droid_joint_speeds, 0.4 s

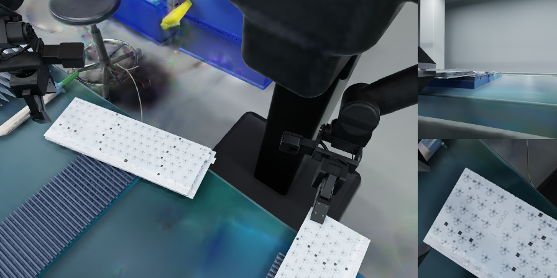R joints -69 -92 101 -109 25 -19 53, 275 -431 65, 1 1 -100, 72 70 1, 81. L joints 48 18 -37 -98 -59 45 65, 113 192 21, 97 23 -1, -1 0 -100, 3. Camera 446 166 706, -43 -33 -84, -61 80 0

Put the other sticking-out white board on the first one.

[0.00, 0.00, 0.00, 0.01, -0.03, 0.05, 0.01, 0.24, -0.02, 0.00, 0.00, 0.04, 0.01, -0.01, 0.01, 1.00]
